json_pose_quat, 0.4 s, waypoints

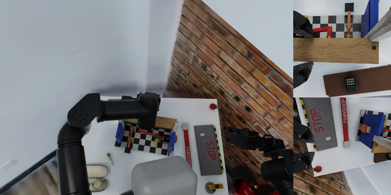R 351 -353 228, 40 30 -86, 91 -14 38, 20. L 441 22 149, -2 0 -100, 99 -15 -2, 55. Camera 75 47 1248, 41 -1 -91, 1 -100 2
{"right": {"position": [0.351, -0.353, 0.228], "rotation": [0.029, 0.710, 0.655, 0.258], "gripper": 0.020}, "left": {"position": [0.441, 0.022, 0.149], "rotation": [0.007, -0.759, -0.651, 0.007], "gripper": 0.055}}

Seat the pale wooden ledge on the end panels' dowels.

{"left": {"position": [0.441, 0.023, 0.146], "rotation": [0.014, -0.759, -0.651, 0.002], "gripper": 0.015}}
